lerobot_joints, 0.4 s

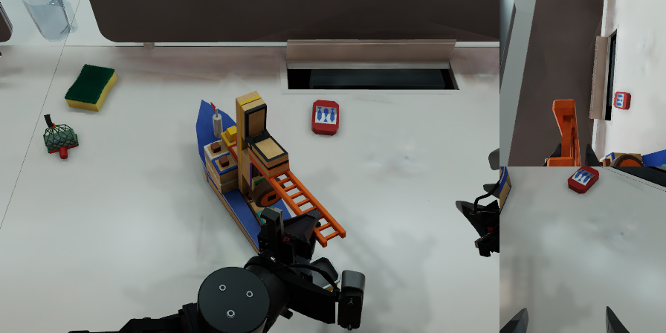R joints -20 67 53 -37 -37 -38, 323 -306 189, 65 40 -64, 53 -85 1, 51. L joints -70 89 48 34 -36 75, 259 -75 229, 83 -54 -16, -26 -11 -96, 15. Camera -3 -8 719, 57 2 -82, 3 -100 0
{"right_j1.pos": -20.4, "right_j2.pos": 66.8, "right_j3.pos": 53.2, "right_j4.pos": -36.7, "right_j5.pos": -37.5, "right_j6.pos": -38.4, "right_grip.pos": 57, "left_j1.pos": -69.7, "left_j2.pos": 89.0, "left_j3.pos": 47.7, "left_j4.pos": 34.4, "left_j5.pos": -36.1, "left_j6.pos": 74.6, "left_grip.pos": 17}

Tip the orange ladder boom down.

{"right_j1.pos": -20.4, "right_j2.pos": 66.8, "right_j3.pos": 53.2, "right_j4.pos": -36.7, "right_j5.pos": -37.5, "right_j6.pos": -38.4, "right_grip.pos": 59, "left_j1.pos": -69.9, "left_j2.pos": 95.9, "left_j3.pos": 42.2, "left_j4.pos": 53.2, "left_j5.pos": -38.0, "left_j6.pos": 87.5, "left_grip.pos": 16}
